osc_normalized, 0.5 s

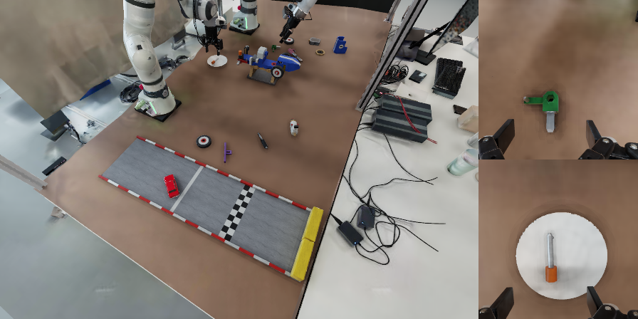R 12 -13 75, 0 -9 -100, 100 1 0, 86. L 333 371 66, -45 -20 -87, -40 92 0, 85. Camera 846 -1128 869, -28 48 -83, 87 49 -2

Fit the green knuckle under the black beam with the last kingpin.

[-0.008, -0.022, -0.158, 0.006, -0.001, -0.009, 0.30, -0.052, -0.035, -0.137, -0.009, 0.002, -0.001, -0.11]
